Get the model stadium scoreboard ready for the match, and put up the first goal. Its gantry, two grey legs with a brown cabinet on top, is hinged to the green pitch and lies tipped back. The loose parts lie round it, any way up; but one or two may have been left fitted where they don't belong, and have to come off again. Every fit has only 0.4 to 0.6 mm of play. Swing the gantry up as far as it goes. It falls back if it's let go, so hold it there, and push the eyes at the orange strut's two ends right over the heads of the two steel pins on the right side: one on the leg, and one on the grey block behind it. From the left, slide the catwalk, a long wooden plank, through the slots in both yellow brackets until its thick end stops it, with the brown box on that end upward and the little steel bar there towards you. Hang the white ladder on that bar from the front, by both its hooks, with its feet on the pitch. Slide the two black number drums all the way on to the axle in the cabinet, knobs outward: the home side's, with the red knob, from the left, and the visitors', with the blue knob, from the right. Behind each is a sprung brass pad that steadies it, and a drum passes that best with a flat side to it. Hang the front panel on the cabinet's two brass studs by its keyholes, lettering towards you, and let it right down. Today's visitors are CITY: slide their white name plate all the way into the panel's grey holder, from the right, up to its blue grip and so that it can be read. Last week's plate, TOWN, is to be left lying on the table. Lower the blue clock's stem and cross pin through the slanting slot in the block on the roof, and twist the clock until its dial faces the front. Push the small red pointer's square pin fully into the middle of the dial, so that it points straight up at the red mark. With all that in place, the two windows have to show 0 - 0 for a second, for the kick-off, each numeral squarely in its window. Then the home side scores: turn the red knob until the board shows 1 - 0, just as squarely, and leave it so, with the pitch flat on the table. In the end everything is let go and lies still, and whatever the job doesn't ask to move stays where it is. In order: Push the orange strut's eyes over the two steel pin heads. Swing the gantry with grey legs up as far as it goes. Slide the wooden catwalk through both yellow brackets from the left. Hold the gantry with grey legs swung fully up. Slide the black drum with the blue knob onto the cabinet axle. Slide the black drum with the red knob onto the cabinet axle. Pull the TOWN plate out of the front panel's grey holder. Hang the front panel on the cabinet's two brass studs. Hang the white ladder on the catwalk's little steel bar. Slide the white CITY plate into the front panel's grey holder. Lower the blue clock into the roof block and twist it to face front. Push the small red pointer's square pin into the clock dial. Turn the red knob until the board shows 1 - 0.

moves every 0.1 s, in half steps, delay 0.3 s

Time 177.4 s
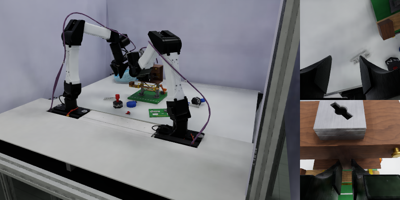C521 R501595599541523588590501457016 L459597616524594525564504423052

R507502493502510500490
R509502493502508500490
R509500493502508500490
R511500493502508500490
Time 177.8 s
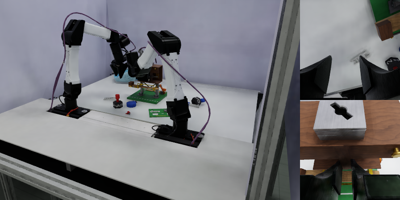C521 R500595599542523588590501456016 L459597616524594525564504423052

R510502495502506500490
R510502495502506498490
R510502497
R510500497
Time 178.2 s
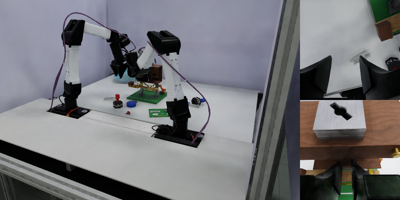C521 R499595599543522587590502455016 L459597616524594525564504423052

R510500499
R510502499
R510502499500504500540
R510502499500502500540
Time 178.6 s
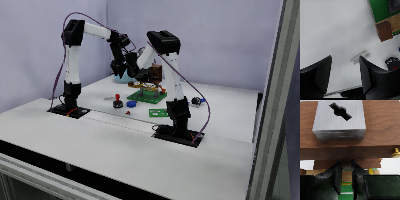C521 R499595598544522587589502455016 L459597616524594525564504423052

R510502499498502498540
R522506498493502487508
R526510496489502485500
R523510494489502485500
R520510496489502485500
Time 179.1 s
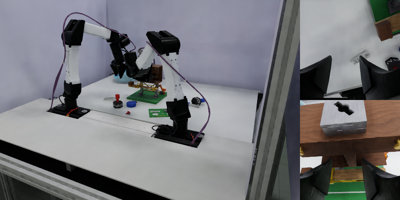C521 R497594599542521588589510455057 L459597616524594525564504423052

R518508495491502487500
R514506495493502491500
R508506495494502494500
R499502482
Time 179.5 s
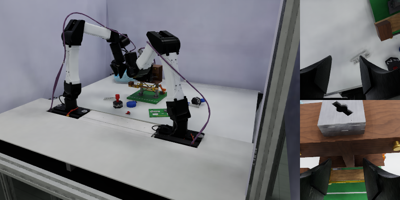C521 R498594599543521588589507455059 L459597616524594525564504423052

R492496471
R487494457500504500500
R484486447500506502500
R478492426494500502500
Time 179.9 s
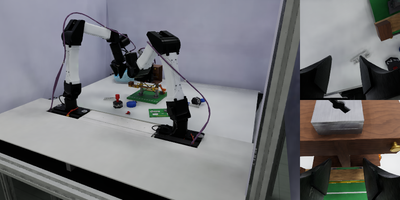C521 R500596598544523587589501454059 L459597616524594525564504423052

R473498412488494503500
R481500406477484510500
R492500405469476516500
R523500412464476527500
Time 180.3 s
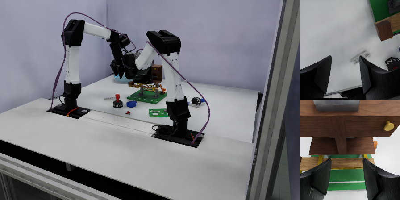C521 R497597590544525586589496455059 L459597616524594525564504423052

R545502415461476535500
R548512426458476549483
R541524433453476558483
R552530448452482570487
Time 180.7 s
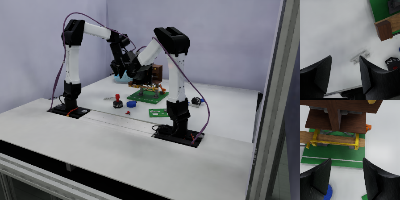C521 R499596577534539586594494465059 L459597616524594525564504423052

R572534456450490578500
R600530460449500584500
R605524460451506588500
R602518458451508590500
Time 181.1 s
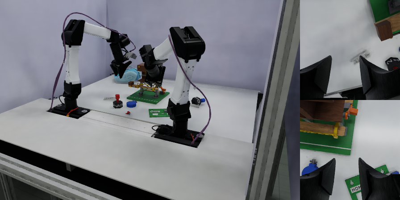C521 R513596569519561577594510469042 L459597616524594525564504423052

R599504466455510591500
R598492478456512593500
R600488478456516595500
R609486491463518589500
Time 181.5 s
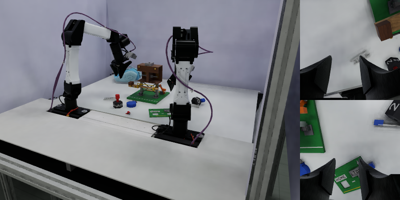C521 R541602563503583556578533447042 L459597616524594525564504423052

R618484503469520584500
R624492530485518563500
R626498550500518544500
R566508549506510529500
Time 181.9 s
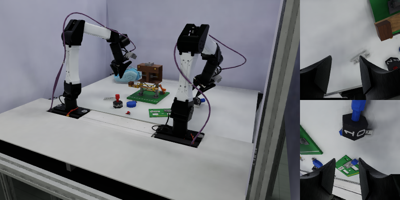C521 R567604563477590537550544425042 L459597616524594525564504423052

R512514545506504521500
R464514529505498518500
R450514528503496518500
R458508525503498516500
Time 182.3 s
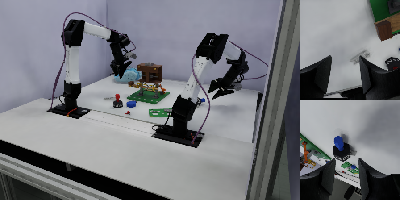C521 R590609568465587535533547418042 L459597616524594525564504423052

R468506520503500514500
R479500516505502512500
R483496517505502510500
R483496517505502510500
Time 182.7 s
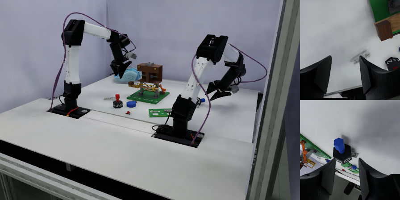C521 R586612569461586533534547419042 L459597616524594525564504423052

R483494517505504510500
R485496515503502510500
R487498511504502506500
R491500507
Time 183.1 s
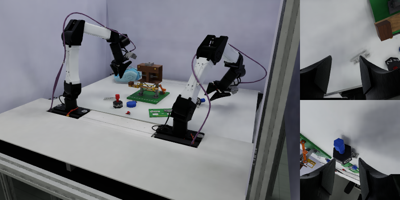C521 R586612569460585534534548419042 L459597616524594525564504423052

R498498504
hold
hold
hold
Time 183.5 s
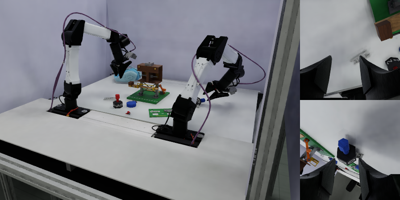C521 R584612571457583535531550419042 L459597616524594525564504423052

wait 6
R494508506498492500500
R485520515498482500500
R478532522498480500500
R476540526498478500500
R482536519498484498500
R493528515500490496500
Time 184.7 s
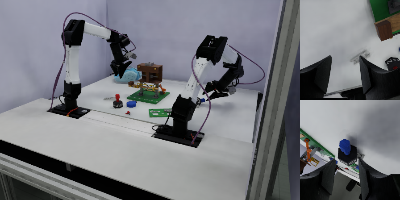C521 R583613572456583535532551420042 L459597616524594525564504423052

R503520514502494494500
R505518514504496494500
R505518510
R504516506
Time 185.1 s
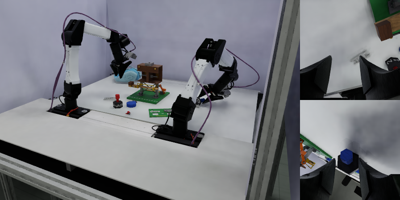C521 R579618575452583530537550421042 L459597616524594525564504423052

R502516502
R500514500
R500514500
R498514500
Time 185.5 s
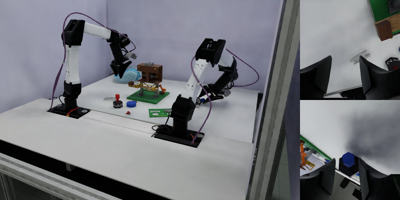C521 R579618576454583532538551423042 L459597616524594525564504423052

R498512500
R500508500
hold
hold
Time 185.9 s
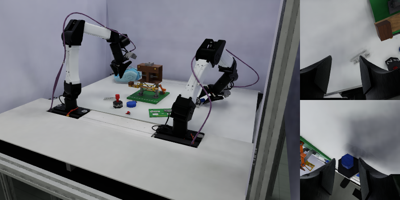C521 R579620576453583531538551422042 L459597616524594525564504423052

R504498500
hold
R504498500
hold
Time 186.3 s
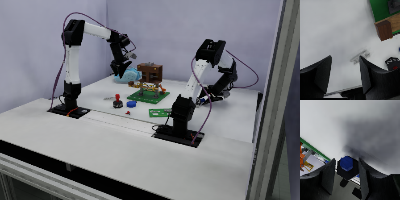C521 R579621576453583531538550423042 L459597616524594525564504423052

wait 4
R502498500500500498465
R502498500500500500465
R502498502500502500474
R500496502500502502488
R498496502500502502488
